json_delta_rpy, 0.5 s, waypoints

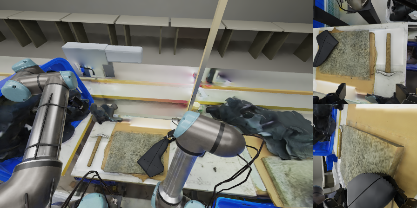R 431 -105 73, -36 81 -46, 18 -42 -89, 87. L 399 417 390, 0 -33 -95, 0 95 -33, 87. Camera -47 -42 986, 68 3 -73, 6 -100 2

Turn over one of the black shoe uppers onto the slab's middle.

{"right": {"position": {"x": 8.5, "y": -7.5, "z": 2.0}, "rotation": {"roll": 14.5, "pitch": 6.3, "yaw": 1.0}}, "left": {"position": {"x": 0.0, "y": 0.1, "z": -0.1}, "rotation": {"roll": 0.0, "pitch": 0.0, "yaw": -0.1}, "grip": 1.00}}
